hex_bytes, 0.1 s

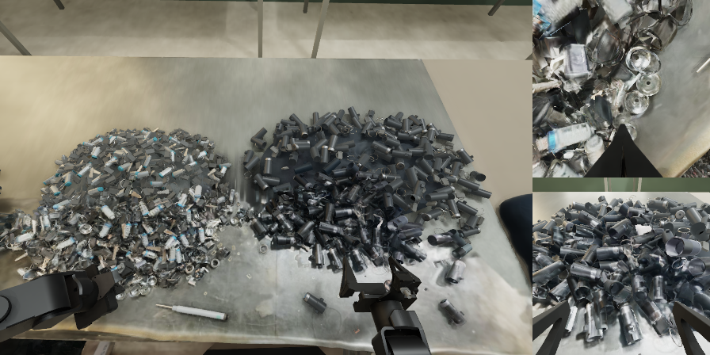R 238 549 80, -1 38 93, 100 0 1, 99. L -324 624 25, 18 98 12, 52 1 -85, 0. Camera 646, 2 89 46, 100 -2 0

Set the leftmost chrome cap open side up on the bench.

8008008008008008000227FC805804800800800FFF
